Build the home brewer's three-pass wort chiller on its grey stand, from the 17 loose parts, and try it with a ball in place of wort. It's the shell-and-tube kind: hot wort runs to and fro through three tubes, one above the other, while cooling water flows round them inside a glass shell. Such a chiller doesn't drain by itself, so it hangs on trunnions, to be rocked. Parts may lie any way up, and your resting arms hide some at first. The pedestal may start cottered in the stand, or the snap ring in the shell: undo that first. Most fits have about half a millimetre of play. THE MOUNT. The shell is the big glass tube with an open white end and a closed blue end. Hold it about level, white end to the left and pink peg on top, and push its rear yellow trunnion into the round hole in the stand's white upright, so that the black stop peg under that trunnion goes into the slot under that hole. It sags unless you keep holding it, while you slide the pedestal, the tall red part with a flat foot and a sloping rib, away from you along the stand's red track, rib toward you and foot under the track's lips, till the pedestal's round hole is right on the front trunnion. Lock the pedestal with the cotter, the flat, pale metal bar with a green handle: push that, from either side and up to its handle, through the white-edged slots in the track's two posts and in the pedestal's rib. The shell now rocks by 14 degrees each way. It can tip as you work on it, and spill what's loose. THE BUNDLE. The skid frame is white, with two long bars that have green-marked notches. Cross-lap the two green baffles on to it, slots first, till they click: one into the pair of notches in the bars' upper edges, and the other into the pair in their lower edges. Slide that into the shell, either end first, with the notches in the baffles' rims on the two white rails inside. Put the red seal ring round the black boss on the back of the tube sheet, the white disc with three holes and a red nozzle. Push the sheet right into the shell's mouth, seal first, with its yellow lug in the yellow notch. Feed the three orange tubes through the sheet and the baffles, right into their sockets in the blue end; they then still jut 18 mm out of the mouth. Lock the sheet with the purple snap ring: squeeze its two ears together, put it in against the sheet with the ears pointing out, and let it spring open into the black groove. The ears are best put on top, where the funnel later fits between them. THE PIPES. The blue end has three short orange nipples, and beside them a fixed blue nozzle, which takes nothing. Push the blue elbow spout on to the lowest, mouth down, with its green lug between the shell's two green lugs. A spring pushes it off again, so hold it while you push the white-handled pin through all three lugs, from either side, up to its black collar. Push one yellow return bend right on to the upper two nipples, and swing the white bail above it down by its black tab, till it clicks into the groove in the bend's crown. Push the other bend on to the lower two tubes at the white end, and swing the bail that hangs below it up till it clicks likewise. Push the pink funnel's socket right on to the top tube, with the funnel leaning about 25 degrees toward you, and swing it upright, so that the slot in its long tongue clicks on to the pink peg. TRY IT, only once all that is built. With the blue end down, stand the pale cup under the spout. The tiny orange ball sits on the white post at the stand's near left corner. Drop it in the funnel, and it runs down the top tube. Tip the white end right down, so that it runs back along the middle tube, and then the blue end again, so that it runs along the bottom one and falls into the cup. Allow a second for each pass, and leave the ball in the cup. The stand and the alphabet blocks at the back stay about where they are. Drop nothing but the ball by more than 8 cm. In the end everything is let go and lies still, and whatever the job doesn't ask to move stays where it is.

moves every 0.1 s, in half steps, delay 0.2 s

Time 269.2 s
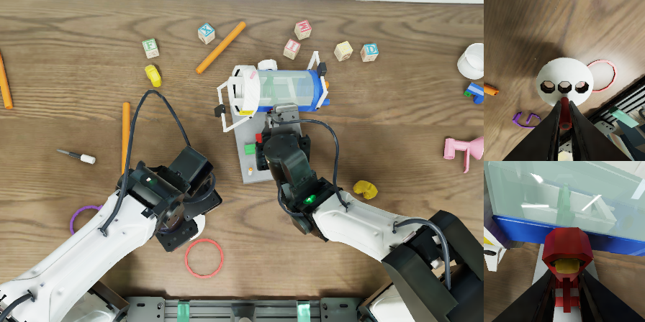C572 R521688334490550586599496514027 L474698275498600495540496408013

L545466479504632486490
L545466479504632486490
L543466480504632486490
L540468481506630487490
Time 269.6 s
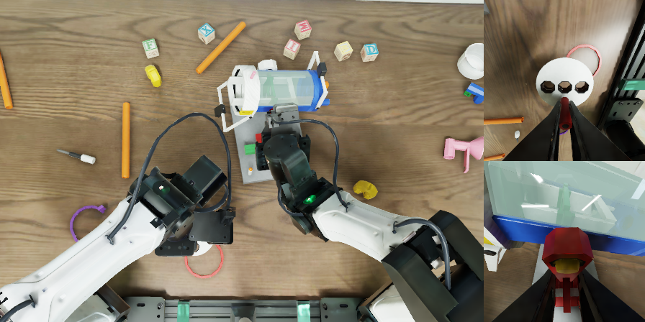C572 R521688334490550586599496514027 L475697273495600496486495401013

L534496481501612489490
L526522479497594492490
L518538482494562495490
L509550482493538497490
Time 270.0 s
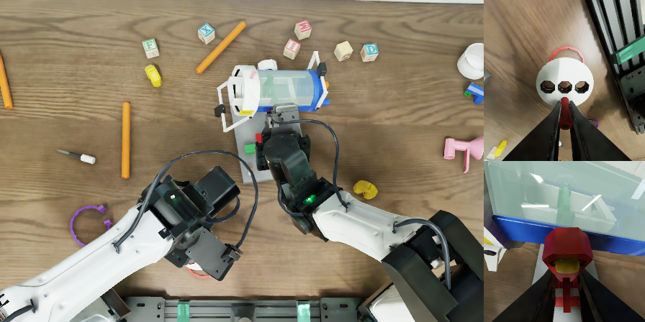C572 R521688334490550586599496514027 L477697273495600499436496424013

L507530486493522497490
L509512486494514495490
L511502490494510493490
L511500490496508494490
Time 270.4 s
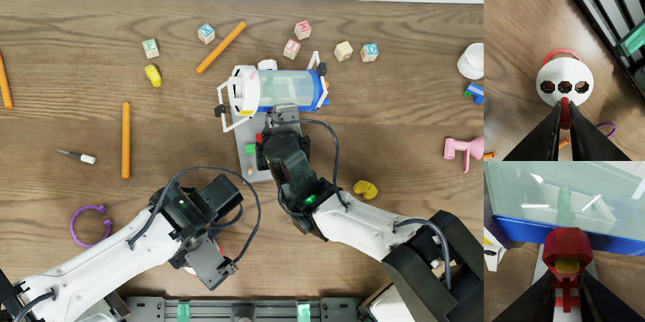C572 R521688334490550586599496514027 L477703273493600498426494433013

L511500490496508494490
L510500489494506493490
L509500491495504496490
L508500493495504496490
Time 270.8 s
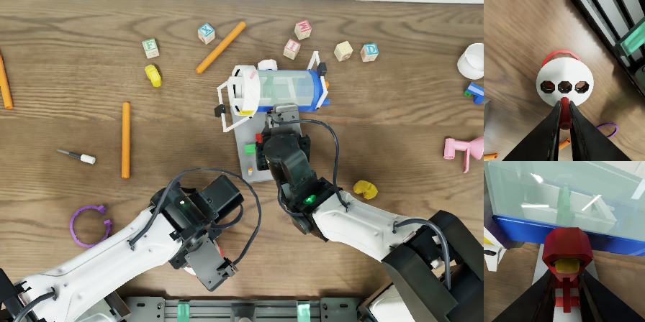C572 R521688334490550586599496514027 L477703273494600498425494434013

L506498496
hold
hold
hold
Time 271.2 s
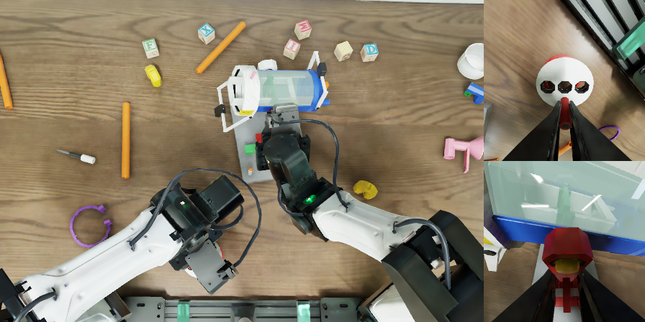C572 R521688334490550586599496514027 L478703272496600496424494436013

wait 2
L501508503502498501490
L505518504504500502490
L501526503
L494532499502498505490
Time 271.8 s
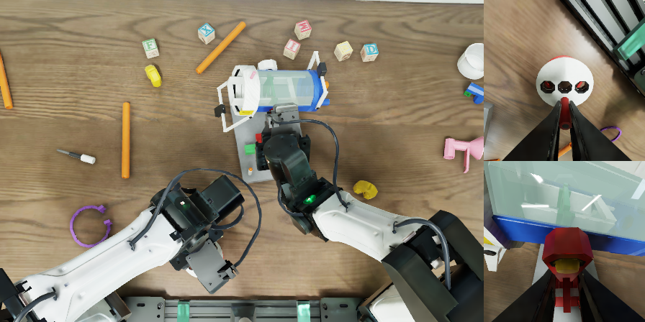C572 R521688334490550586599496514027 L480704273498600497423496436013

L490528498502498505490
L490522498502498505490
L489514499502498505490
L491510500502496505490
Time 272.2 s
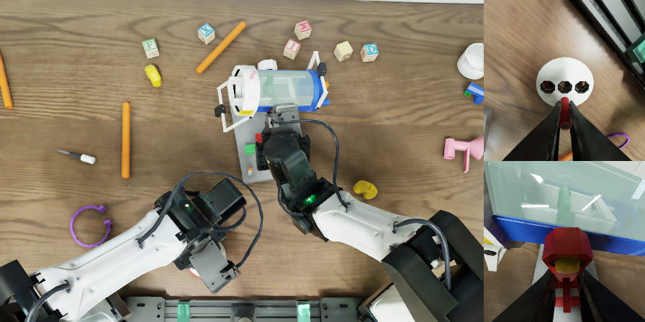C572 R521688334490550586599496514027 L480708272498600497423496437013

L491506500502496505490
L491506500502496505490
L490506502502496505490
L490506502502496505490
L492504503502496505490
L495502502
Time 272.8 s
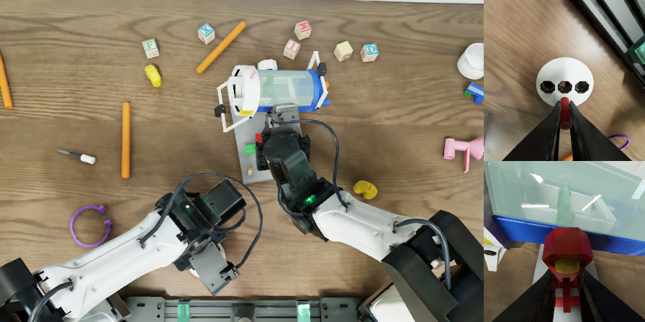C572 R521688334490550586599496514027 L480708272497600497423496437013

hold
hold
hold
hold
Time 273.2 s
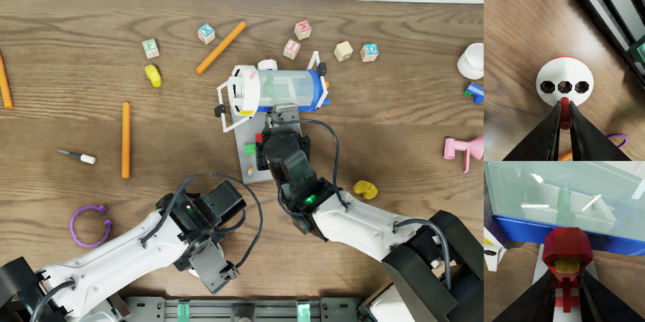C572 R521688334490550586599496514027 L479709272495600498424495435013

hold
L500504500
L500508500
L500512500
L500514500
L500516500
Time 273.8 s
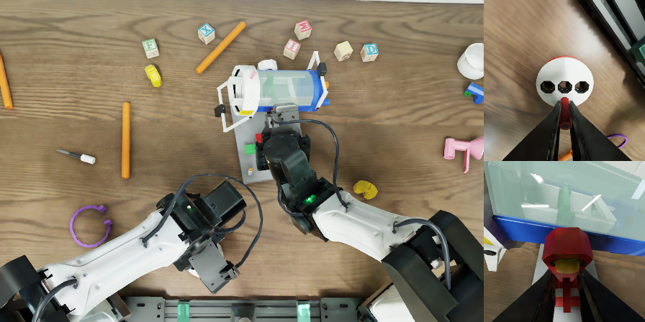C572 R521688334490550586599496514027 L479709272495600498424495435013

L498520499
L496514498
L496514498
L496514498
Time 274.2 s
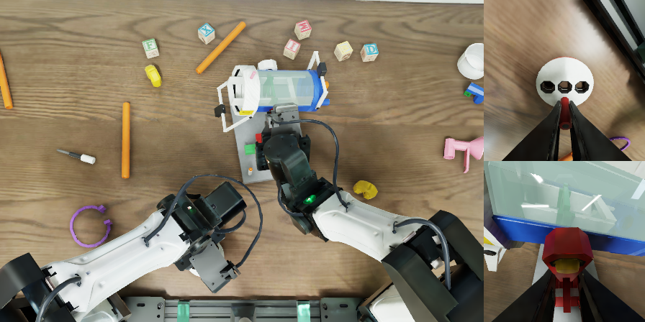C572 R521688334490550586599496514027 L479710273495600499424495435013

L496514498
L496514498
L496514498
L496514498
L496514498
L496514498
L496514498
L496514498
L496514498
L496514498
L503492504503500499490
L509470509504500495490
L509448509505500494490
L515428511506500492490
L517434515506500492490
L515452511504500495490
L510472507
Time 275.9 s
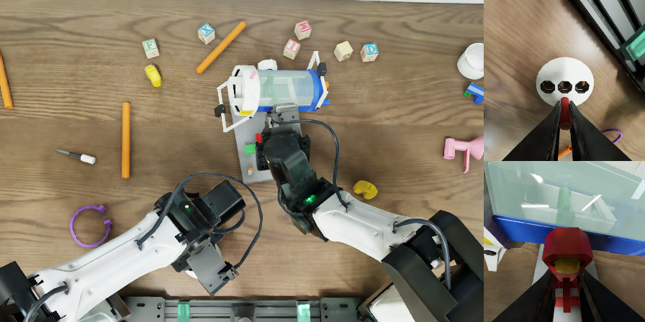C572 R521688334490550586599496514027 L478704272494600498424494435013

L511478510504500495490
L514478513505500494490
L514480513505500494490
L515480511505500494490
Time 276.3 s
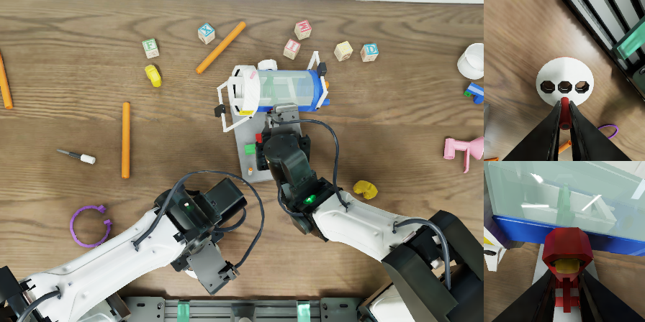C572 R521688334490550586599496514027 L478703272493600497424493435013

L515480511505500494490
L511482510505500494490
L506488505
L503494504
hold
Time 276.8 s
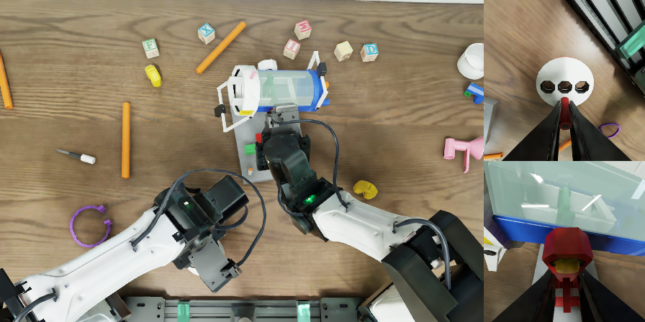C572 R521688334490550586599496514027 L480701273496600499424496435013

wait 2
L496498503490484498490
L490500506481470498490
L483486516474444494490
L481474522469426490490
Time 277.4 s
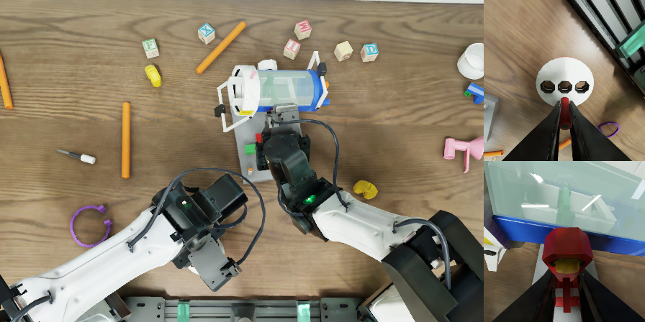C572 R521688334490550586599496514027 L479700274496600498428495431013

L477460529467410486490
L477452534467400482490
L477448535464394478490
L479446534465392477490
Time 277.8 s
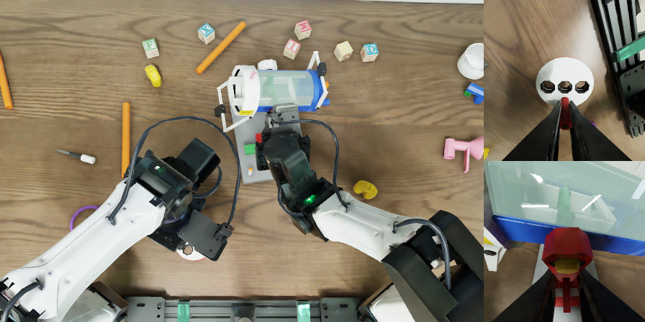C572 R521688334490550586599496514027 L473693277504599484464486408013

L493452543465392472490
L504458553467392467490
L520468574469394459490
L533474589472394451490
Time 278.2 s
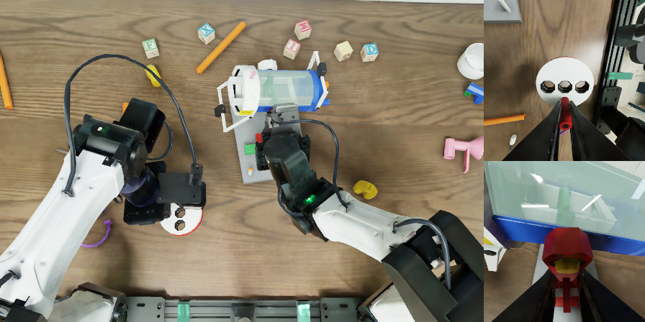C572 R521688334490550586599496514027 L470684283525595480518475405013

L545480601469396443490
L552478609464398436490
L558484603451406426490
L562490594444410418490
